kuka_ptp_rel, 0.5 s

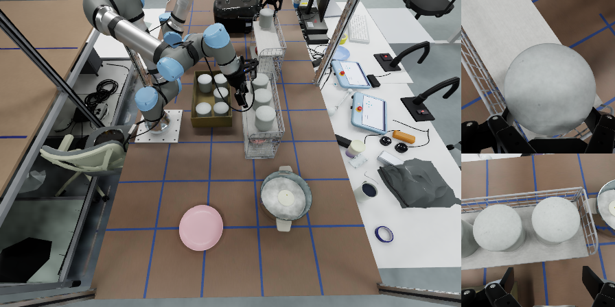R joints 56 -104 112 -118 -78 -27, 498 -484 337, 37 -3 -93, -8 -100 0, 87. L joints -74 -122 -59 -104 74 137, 682 349 263, -19 -33 -92, -87 49 0, 84. Camera 427 -1134 1008, 0 49 -87, 100 -1 -1

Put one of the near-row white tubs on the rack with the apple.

R: GRIP(87.6)
L: PTP_REL {A1 0.05, A2 -0.03, A3 -0.65, A4 0.66, A5 0.01, A6 0.05}
L: GRIP(43.8)
